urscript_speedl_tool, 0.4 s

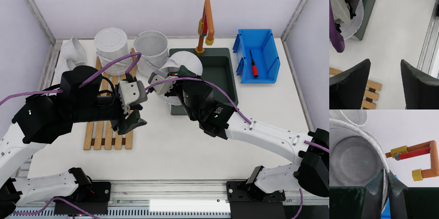R 44 641 501, -37 13 92, 41 -87 28, 4. L -68 587 306, 82 48 31, 29 11 -95, 39. Camera 943, -1 88 48, 100 1 0

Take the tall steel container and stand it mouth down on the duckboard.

speedl(in_tool([0.089, 0.012, 0.029, 0.46, -0.03, 0.26]), a=5) # right
rq_move(255) # right
speedl(in_tool([0.010, 0.000, 0.050, -0.02, -0.04, 0.02]), a=5) # left
rq_move(140) # left
